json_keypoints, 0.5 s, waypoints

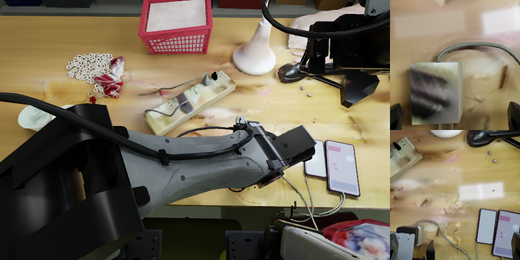R 277 -230 309, 48 -2 -88, -2 -100 1, 98. L 195 -115 47, 36 -5 -93, -9 -100 2, 91. Camera 19 -5 559, 47 1 -88, 1 -100 0
{"right": {"points": [219.3, -228.3, 414.9, 277.7, -171.2, 308.9, 275.7, -289.3, 310.0]}, "left": {"points": [152.3, -109.2, 159.2, 190.4, -170.3, 48.4, 200.0, -60.1, 46.2]}}

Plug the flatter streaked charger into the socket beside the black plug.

{"left": {"points": [159.9, -100.3, 132.2, 194.9, -157.6, 18.4, 205.2, -47.5, 19.8]}}
